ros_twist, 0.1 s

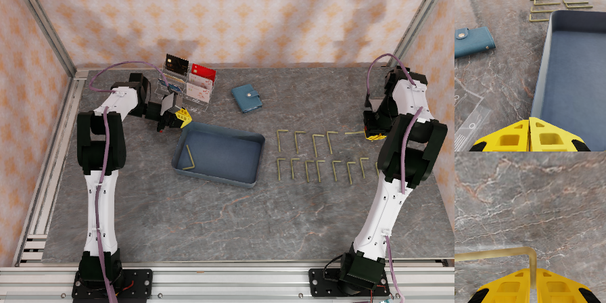R 425 -448 45, -3 0 -100, -3 -100 0, 4. L 487 132 55, -1 -92 -38, -100 3 -3, 0. Camera -149 9 952, 50 0 -87, -1 -100 0

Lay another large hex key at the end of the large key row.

right_twist: {linear: {x: 0.084, y: 0.039, z: 0.010}, angular: {x: 0.00, y: -0.22, z: 1.50}}
right_gripper: {position: 0.000}
left_twist: {linear: {x: 0.000, y: 0.000, z: 0.000}, angular: {x: 0.00, y: 0.00, z: 0.00}}
left_gripper: {position: 0.000}
